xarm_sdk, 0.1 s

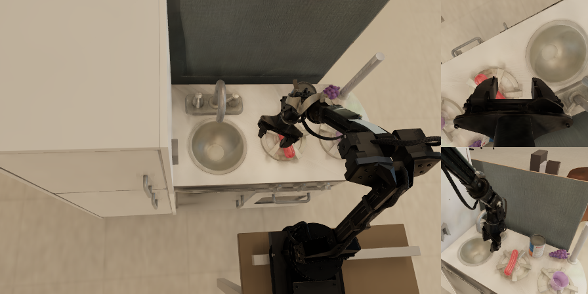R 257 34 140, -11 10 -99, 43 90 5, 46. Camera 3 250 850, 31 -12 -94, -5 -99 11
arm.set_servo_cartesian([257.0, 33.9, 139.9, 177.3, -8.3, 154.9])
arm.set_gripper_position(781)

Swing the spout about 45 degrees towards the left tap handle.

arm.set_servo_cartesian([268.3, 99.1, 147.0, 178.1, -4.0, 168.4])
arm.set_gripper_position(771)
